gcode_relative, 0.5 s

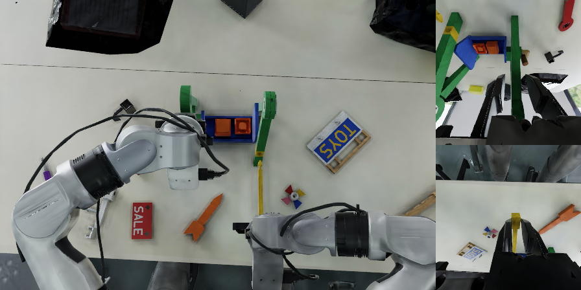R 170 -60 57, 0 0 -100, -9 100 0, 13. L 340 92 144, 45 4 -89, -8 100 0, 32. Camera 145 19 834, 24 2 -97, 10 -100 0

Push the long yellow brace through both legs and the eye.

T1 G91 G1 X0.0 Y0.0 Z0.0 A0.0 B0.0 C0.0 S0.0
T2 G91 G1 X5.5 Y0.2 Z-10.8 A0.0 B0.0 C0.0 S33.6
